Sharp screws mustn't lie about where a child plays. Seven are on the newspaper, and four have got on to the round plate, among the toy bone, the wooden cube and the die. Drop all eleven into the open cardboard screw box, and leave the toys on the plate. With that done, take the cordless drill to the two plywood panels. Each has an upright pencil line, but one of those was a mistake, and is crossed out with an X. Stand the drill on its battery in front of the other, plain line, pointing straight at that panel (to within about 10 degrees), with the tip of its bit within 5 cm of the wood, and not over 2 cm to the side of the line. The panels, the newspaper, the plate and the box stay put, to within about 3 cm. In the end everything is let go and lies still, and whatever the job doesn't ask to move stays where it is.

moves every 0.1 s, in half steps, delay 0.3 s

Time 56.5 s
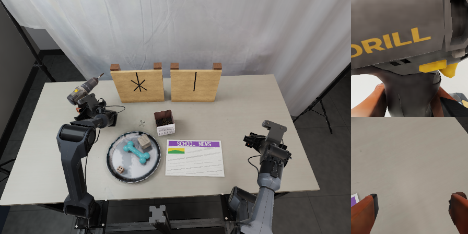C558 R589685334533579552588495452080 L387706394422538550560520578045

L494494492502494500507
L511490479500496498500
L528486467498498496500
L539488450491512473500
L540490436487526453500
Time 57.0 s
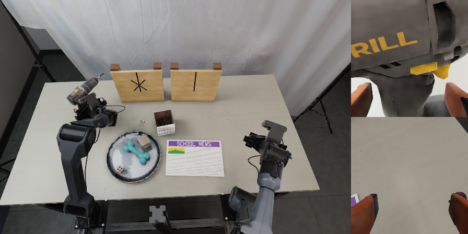C558 R589685334533579552588495452080 L388706395423538552561520576079

L526488431485546439500
L508482432485562435500
L484452433498572454500
L472420434511580473500
L473412452520572493500
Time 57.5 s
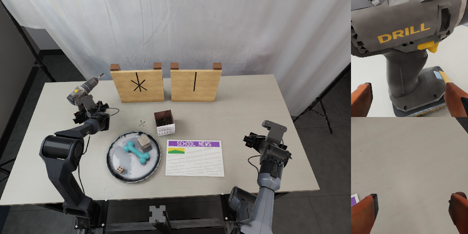C558 R589685334533579552588495452080 L393702386447558562579507561079

L483426473524554507500
L482416491533552514500
L481412525542558506500
L481406553548568501500
L500432566534576494500
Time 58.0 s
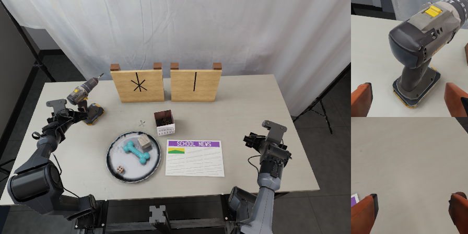C558 R589685334533579552588495452080 L384689377490558581598494517079

L515460561519580491500
L515484521488568501500
L507496484465554516500
L503508480463528520500
L502518494469512518500
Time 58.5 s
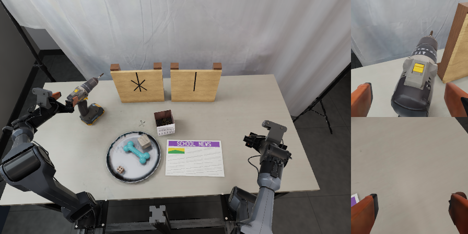C558 R589685334533579552588495452080 L379677388533540586594495466080

L502514504484500507500
L506506508494498498500
L504496506500496494500
L502492508504496494500
L502490508504496494500
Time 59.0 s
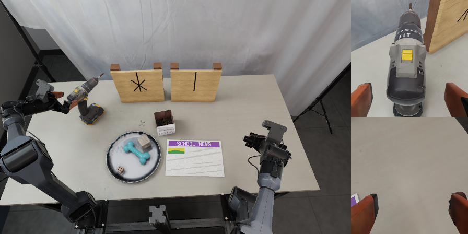C558 R589685334533579552588495452080 L380679387542561567586498448080

L502490508504496496500
L502490508504496496500
L502492506
L500496504
hold
hold
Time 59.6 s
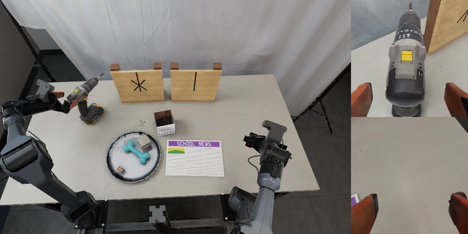C558 R589685334533579552588495452080 L380678388542560568586497449080

hold
hold
hold
hold
hold
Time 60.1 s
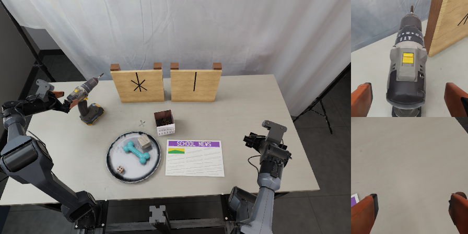C558 R589685334533579552588495452080 L380678388542560568586496450080

L503504512500504500500
L507512526500510500500
L518526543500512500500
L525540551500512500500
L528540546500508500488
L522532539502504500488
L509516525502500502460
L501506514502500502465
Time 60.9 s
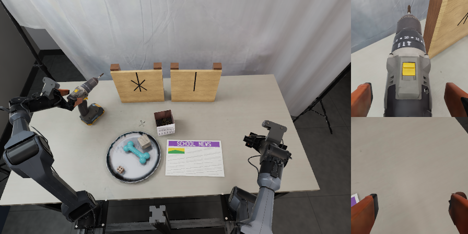C558 R589685334533579552588495452080 L383683394546560565583495445077

L498502508502500502480
L500502506500502500483
L500502506500502500482
L500500506500502500482
L502486508506502502490
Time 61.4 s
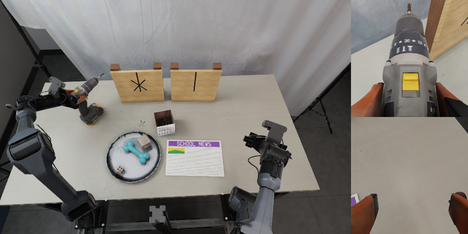C558 R589685334533579552588495452080 L385685398546560566583496445052

L501468510510500501490
L503452512514500501490
L505432514518500499490
L505426514518500499490
L505420512518500501490
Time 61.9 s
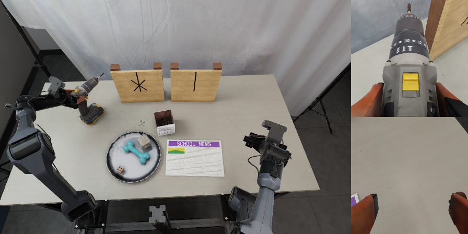C558 R589685334533579552588495452080 L385685398547560565583495445052

L506420508514500501490
L504420502510500501490
L504420502512500501490
L502422500514500501490
L504422500514500499490
L504422500516500499490
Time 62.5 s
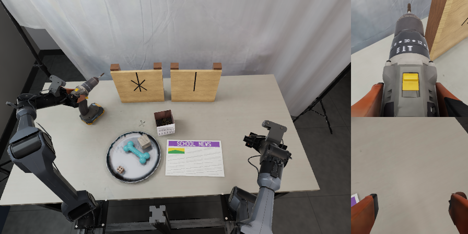C558 R589685334533579552588495452080 L385685399546561564583495444052

L504422502516500499490
L504422502516500499490
L504426502516500499490
L504434502514498499490
L502446504514498499490
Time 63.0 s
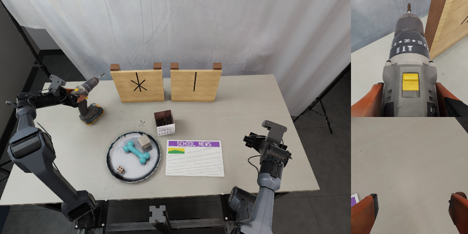C558 R589685334533579552588495452080 L385685399547562563583495444052

L500466506510496499490
L498486506
L498500504
L496506502
L496506502
